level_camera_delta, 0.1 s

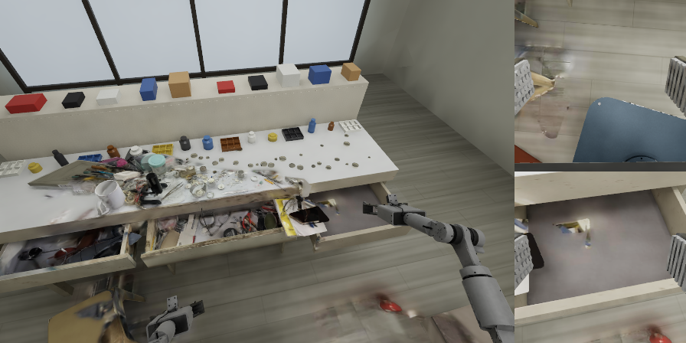R 442 729 537, 1 67 74, 100 -3 1, 81. L -236 863 223, -13 89 44, 96 0 29, 81. Base. Camera 858, 0 72 69, 100 -1 0

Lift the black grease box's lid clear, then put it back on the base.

R500500500500500500500 L500500500 B510500489
